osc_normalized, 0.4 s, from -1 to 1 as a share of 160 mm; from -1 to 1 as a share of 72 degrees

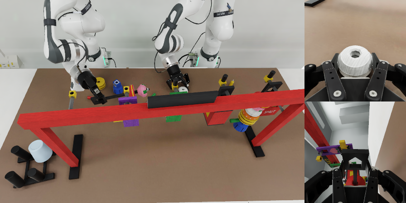R 557 -232 224, 80 60 4, -4 12 -99, 46. L 356 178 12, 83 37 -42, 41 -91 0, 61. Camera 1047 -42 876, -58 3 -81, 3 100 2

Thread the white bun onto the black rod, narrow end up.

[0.000, 0.000, 0.000, 0.000, 0.000, 0.000, 0.85, 0.017, -0.022, 0.168, 0.028, 0.000, -0.010, 0.55]
